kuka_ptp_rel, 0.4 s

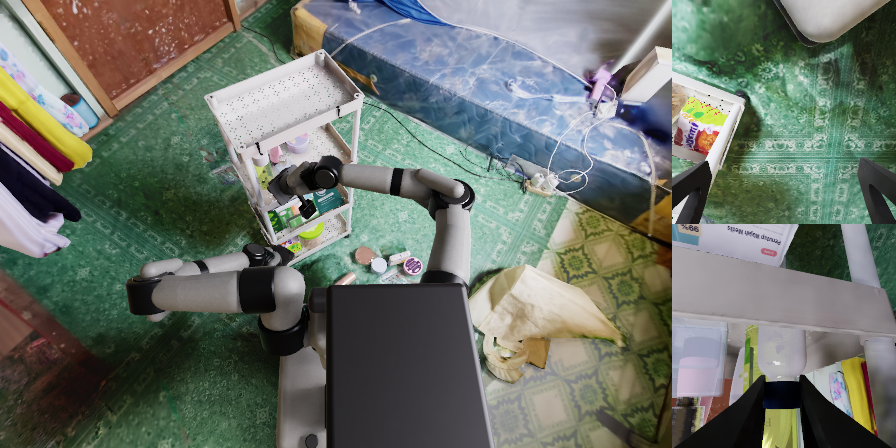R joints -84 15 -70 -100 -72 -35 -34, 415 217 615, 44 53 -72, -76 65 1, 20. L joints -57 82 -94 -129 -33 14 -51, 245 241 358, 1 3 -100, -83 55 1, 89. Camera -161 43 1494, 46 0 -89, 0 -100 0

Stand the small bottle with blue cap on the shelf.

R: PTP_REL {A1 1.04, A2 -0.18, A3 -0.84, A4 0.32, A5 -1.27, A6 0.59, A7 0.29}
R: GRIP(0.0)
